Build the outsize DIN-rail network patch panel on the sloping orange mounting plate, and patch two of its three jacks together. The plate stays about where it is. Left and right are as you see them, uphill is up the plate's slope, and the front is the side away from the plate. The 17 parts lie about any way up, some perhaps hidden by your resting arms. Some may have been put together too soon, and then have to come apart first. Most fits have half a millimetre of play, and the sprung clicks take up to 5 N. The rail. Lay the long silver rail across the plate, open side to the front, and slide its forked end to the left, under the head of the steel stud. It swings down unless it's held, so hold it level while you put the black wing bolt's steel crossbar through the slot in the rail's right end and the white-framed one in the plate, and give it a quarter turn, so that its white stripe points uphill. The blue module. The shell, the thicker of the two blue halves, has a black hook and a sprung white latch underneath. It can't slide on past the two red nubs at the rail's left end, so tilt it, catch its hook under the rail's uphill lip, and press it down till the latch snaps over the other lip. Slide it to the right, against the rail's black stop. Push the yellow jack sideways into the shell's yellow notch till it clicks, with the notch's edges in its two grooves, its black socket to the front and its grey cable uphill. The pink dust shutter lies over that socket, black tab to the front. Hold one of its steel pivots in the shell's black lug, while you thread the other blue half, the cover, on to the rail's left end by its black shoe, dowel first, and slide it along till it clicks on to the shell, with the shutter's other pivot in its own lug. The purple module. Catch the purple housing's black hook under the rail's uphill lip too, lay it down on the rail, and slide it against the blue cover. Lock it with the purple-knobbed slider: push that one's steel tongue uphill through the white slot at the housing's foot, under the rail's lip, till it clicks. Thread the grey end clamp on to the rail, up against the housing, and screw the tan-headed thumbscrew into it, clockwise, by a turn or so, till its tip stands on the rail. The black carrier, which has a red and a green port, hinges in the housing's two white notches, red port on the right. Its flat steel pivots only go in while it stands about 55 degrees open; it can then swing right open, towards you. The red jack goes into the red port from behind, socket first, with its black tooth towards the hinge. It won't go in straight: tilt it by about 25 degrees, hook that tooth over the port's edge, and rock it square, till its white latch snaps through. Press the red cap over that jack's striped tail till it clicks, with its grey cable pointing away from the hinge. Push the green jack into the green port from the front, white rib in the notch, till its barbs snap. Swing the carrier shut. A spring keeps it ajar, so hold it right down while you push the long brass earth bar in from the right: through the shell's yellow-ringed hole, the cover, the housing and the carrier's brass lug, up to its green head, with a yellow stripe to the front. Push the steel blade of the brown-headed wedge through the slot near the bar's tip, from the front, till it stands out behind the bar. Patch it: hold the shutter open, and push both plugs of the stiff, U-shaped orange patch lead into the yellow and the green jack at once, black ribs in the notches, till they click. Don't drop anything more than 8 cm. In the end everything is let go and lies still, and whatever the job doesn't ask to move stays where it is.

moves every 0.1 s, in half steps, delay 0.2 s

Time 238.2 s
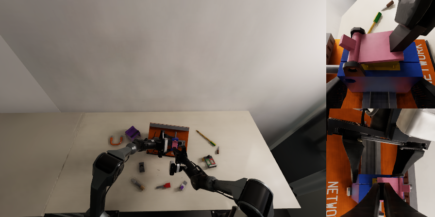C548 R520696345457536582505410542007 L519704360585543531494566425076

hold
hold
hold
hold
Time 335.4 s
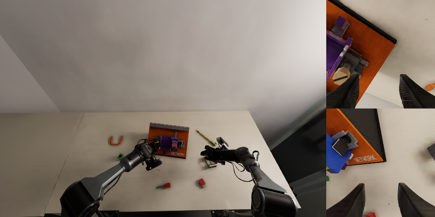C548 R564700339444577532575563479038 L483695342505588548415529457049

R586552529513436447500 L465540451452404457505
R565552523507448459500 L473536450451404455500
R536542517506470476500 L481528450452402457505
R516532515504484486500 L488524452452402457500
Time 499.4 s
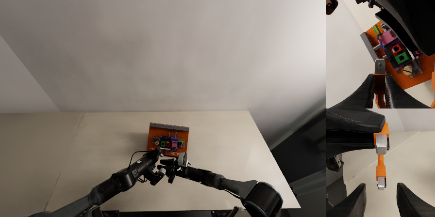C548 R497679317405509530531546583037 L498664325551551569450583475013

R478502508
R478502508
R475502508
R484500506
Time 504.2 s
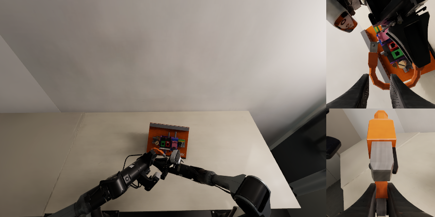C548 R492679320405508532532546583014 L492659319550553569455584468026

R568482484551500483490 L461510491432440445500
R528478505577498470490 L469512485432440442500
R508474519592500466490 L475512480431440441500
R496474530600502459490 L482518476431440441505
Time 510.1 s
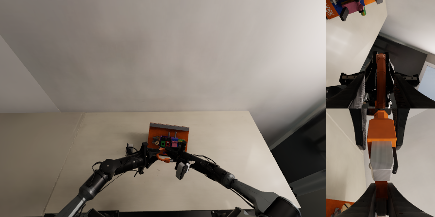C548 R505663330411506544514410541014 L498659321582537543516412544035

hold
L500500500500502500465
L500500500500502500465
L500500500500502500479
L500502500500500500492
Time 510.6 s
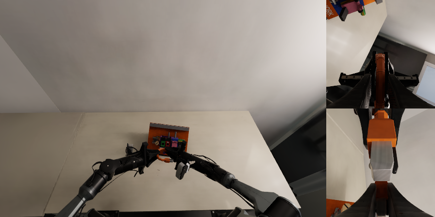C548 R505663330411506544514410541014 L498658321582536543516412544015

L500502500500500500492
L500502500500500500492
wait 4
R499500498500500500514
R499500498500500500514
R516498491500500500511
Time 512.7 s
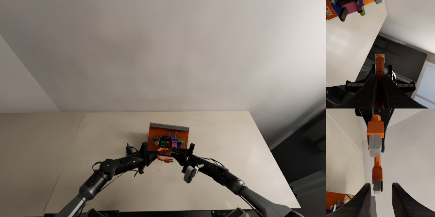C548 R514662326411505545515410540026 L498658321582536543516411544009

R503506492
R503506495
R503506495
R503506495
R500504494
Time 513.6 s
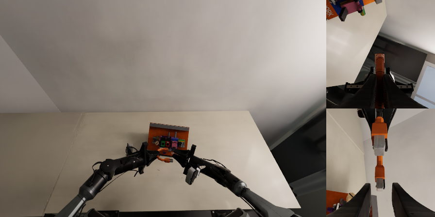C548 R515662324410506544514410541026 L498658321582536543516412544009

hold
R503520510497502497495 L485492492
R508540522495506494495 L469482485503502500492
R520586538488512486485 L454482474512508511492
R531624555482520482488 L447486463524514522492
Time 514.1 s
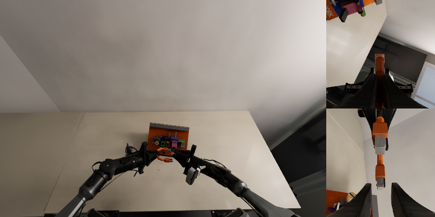C548 R516663325411506544514410541023 L497658321582536544516412544009

R545648559479524479485 L465506475541524541492
R553654555478526477491 L485520489555532555492
R539632546483522480500 L498526504568540563492
R522608541487518485500 L506524513572544565492
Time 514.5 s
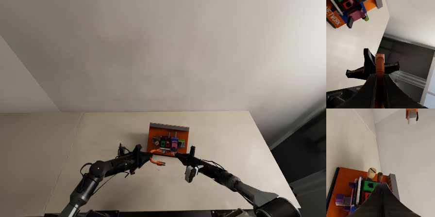C548 R521682331416520551509413549000 L489658318580542543530410532009

R494572542492512491500 L508524519574546565492
R471548543496506495500 L508524525574546565492
R463526537 L509522529575548562492
R468516530 L509516529573548561492
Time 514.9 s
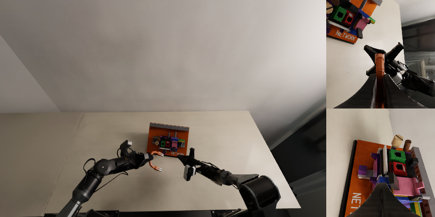C548 R524699337423531556507417556000 L490663319574553541562422489009

R480508520 L510512531573550561492
R489506512 L512510529575552560492
R494504508 L513508531574554558492
R495504507 L516506531574556558492
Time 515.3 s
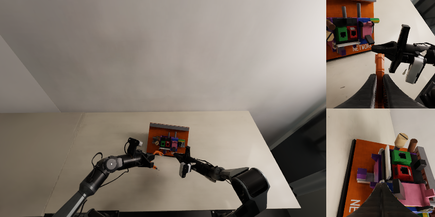C548 R520702341424532556507417556000 L491667322568561542573452451009

R495502507 L519502531572556557492
R495502507 L522500531572556557492
R497502505 L523498530571558555492
L526496530573558554492
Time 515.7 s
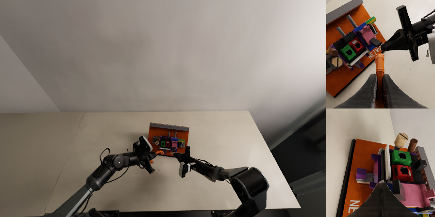C548 R520702342424532556507417556000 L494670326561565545556504417009

L529494531571558552492
L532492531570558551492
L536498533556546541492
L540504531543534529492
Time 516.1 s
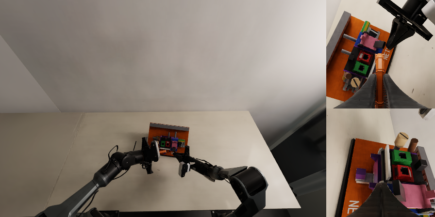C548 R520702342424532557507417555000 L498672330557566549519547414009

L535506528526520515492
L529504525516510507492
L520496517511504501492
L513490512509502498492
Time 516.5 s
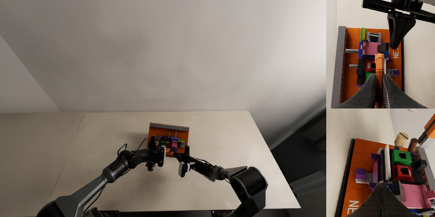C548 R520702342424532557507417555000 L502674333556566550494563423009

L508486509507500496492
L507486508506500498492
L507488508
L507488508
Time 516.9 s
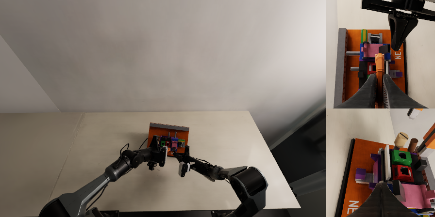C548 R520702342424532557507417555000 L504675335556565551492565425009

L505488506
L504492505
L504496502
L501498502
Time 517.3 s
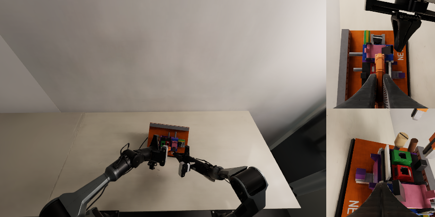C548 R520702342424532557507417555000 L504674335556564552493567426009

hold
hold
hold
hold
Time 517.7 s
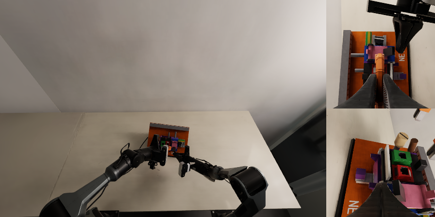C548 R520702342424532557507417555000 L505674335557564552493567426009

R500484500
R500470503
R500458503
R501454502
R502454499
R502454499
R504456505
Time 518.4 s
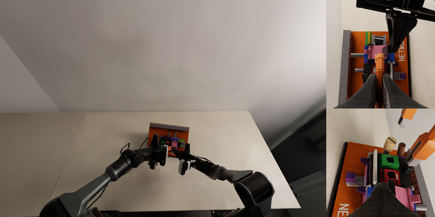C548 R519697343424530557508417555000 L505674336557564552493567426009

R505458509
R507460518
R510464523
R512468529
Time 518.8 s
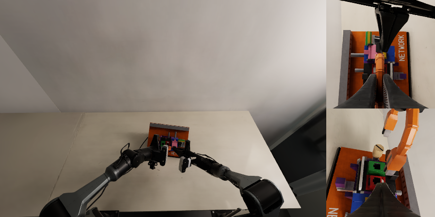C548 R518689344423530556507417555000 L505674336557564552493567426009

R515472532
R512482524
R510492512
R510500505
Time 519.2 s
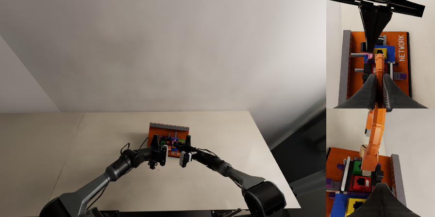C548 R519684348423530556507417555000 L505674336557564552493567426009

R508502503500504494500
R508502503500504494500
R508502503
R507498502
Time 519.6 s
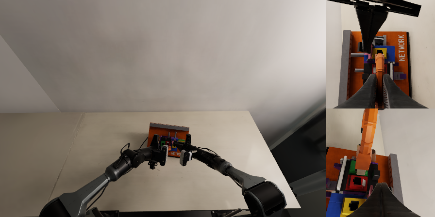C548 R519683349423531556507417555000 L505674336557564552493567426009

R503496500
R503496500
hold
hold
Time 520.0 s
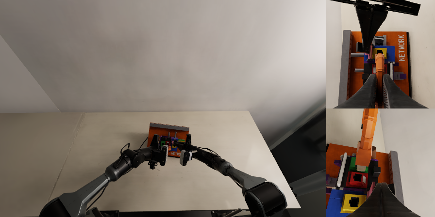C548 R520683349424532557506417555000 L505674336557564552493567426009

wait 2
L511510504
L523518509
L532524512
L534522515
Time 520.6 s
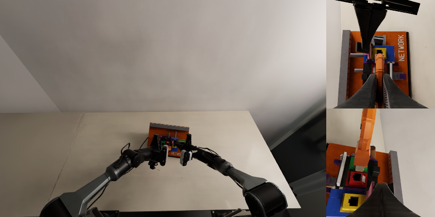C548 R520683349424532557506417555000 L505674336557564552493567426009

L526512512
L519510516
L513508518
L510508521
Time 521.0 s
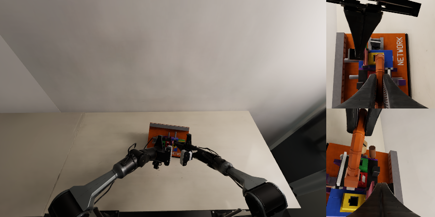C548 R520683349424532557506417555000 L510679338556565551491566425009

L508508519
L507506518
L504504517500496494492
L503504519500496494492
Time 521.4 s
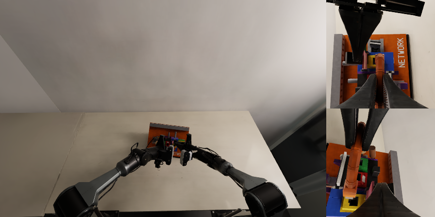C548 R520683349424532557506417555000 L512681339556565551490566426009

L502502517
L500500513
L501496510
L501494507
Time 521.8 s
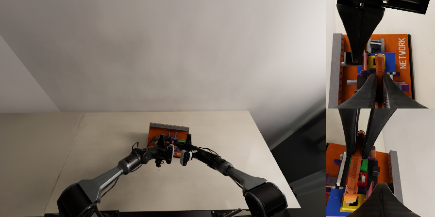C548 R520683349424532557506417555000 L512683341557565551491566426009

L500494506
L498496507
L500496506
L498496504
hold
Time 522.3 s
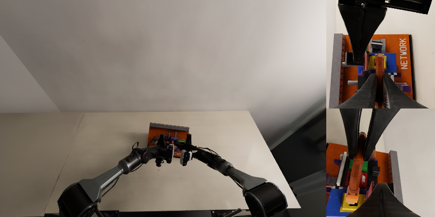C548 R520683349424532557506417555000 L513683342557564551492566426009

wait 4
L500502500
L503506500500500503492
L501508502
L503510503
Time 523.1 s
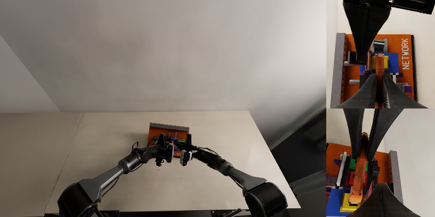C548 R520683349424532557506417555000 L513683342557564552493567426009

L503508503
L500506503
L500506503
L500506503
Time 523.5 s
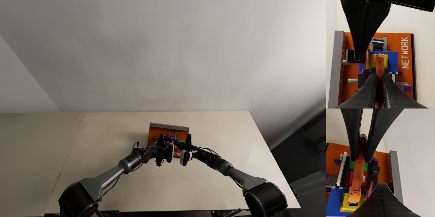C548 R520683349424532557506417555000 L512684343556564552494566425009

L498506501
L500508500
L500508500
L497510500
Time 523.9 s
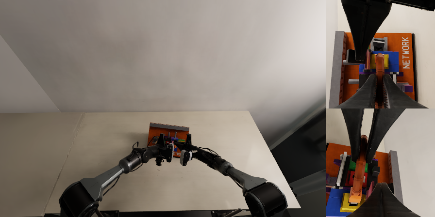C548 R520683349424532557506417555000 L512684343557564552493567426009

L497510500
L497510500
L499510498
L499510498
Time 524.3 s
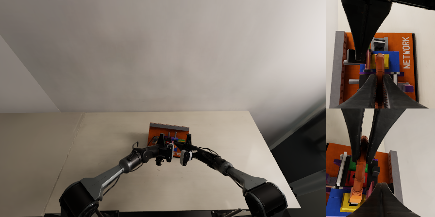C548 R520683349424532557506417555000 L512684344557563552493567426009

L499510498
L497508497
L499508498
L499504498
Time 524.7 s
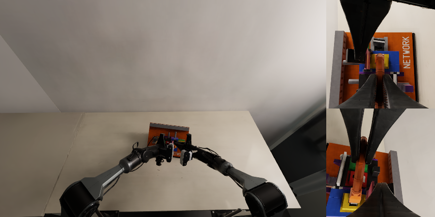C548 R520683349424532557506417555000 L512684344557564552493567426009

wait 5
L500504500
L501504502
L501504504
L502506506
L502504506
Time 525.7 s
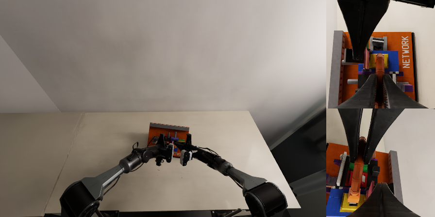C548 R520683349424532557506417555000 L512685344557564552493567426009

L501504504
L501504504
L501504502
hold
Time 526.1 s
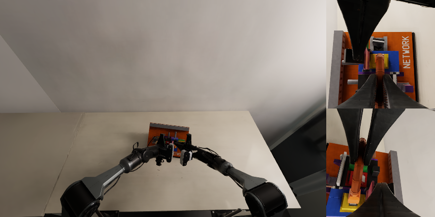C548 R520683349424532557506417555000 L513685344557564552493567426009

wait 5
R506496495
R513494491
R530492480500498500500
R544494468499498498500
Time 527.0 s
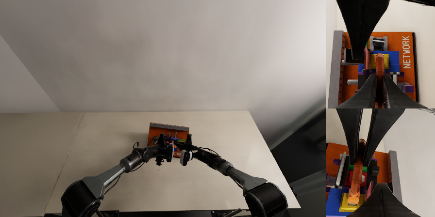C548 R521682349424532557506416554000 L513685344557564552493567426009

R561506464506492492540
R568516465512486487540
R556520473514486488529
R545522469512484490539
